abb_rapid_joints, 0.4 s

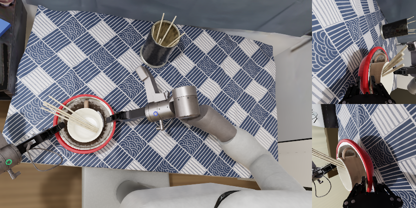R joints 27 21 -52 -106 132 38 -60, 285 123 80, -6 74 -67, 6 -67 -74, 17. L joints 67 51 -37 -119 -101 43 -17, 267 286 75, 53 -67 -52, 8 -56 82, 26. Camera 152 181 840, 23 -26 -94, -6 -97 25
T_ROB_R: MoveAbsJ [26.6,21.1,-52.1,-105.9,132.3,37.8,-59.7], vmax, fine, tool0;
T_ROB_R: g_MoveTo 17.4;
T_ROB_L: MoveAbsJ [67.3,51.2,-37.1,-118.6,-101.3,42.5,-17.2], vmax, fine, tool0;
T_ROB_L: g_MoveTo 25.9;

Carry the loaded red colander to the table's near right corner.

T_ROB_R: MoveAbsJ [19.1,33.4,-47.0,-116.5,132.7,36.5,-56.4], vmax, fine, tool0;
T_ROB_R: g_MoveTo 0.0;
T_ROB_L: MoveAbsJ [62.9,51.7,-28.8,-125.0,-101.3,40.0,-10.0], vmax, fine, tool0;
T_ROB_L: g_MoveTo 0.0;
